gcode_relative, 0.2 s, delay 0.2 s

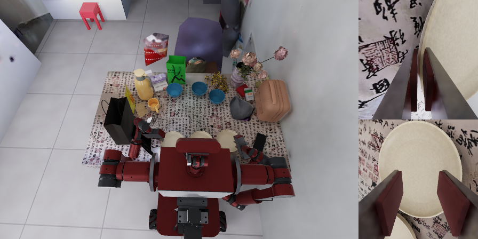R 291 -334 103, 50 4 -87, -80 -36 -48, 33. L 333 221 44, -10 -46 -88, -16 -86 48, 4. Camera -169 49 1375, 46 3 -89, 3 -100 -2

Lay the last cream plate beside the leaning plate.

T1 G91 G1 X0.0 Y0.0 Z0.0 A0.0 B0.0 C0.0 S33.3
T2 G91 G1 X0.7 Y0.3 Z-4.3 A0.0 B0.0 C0.0 S0.0
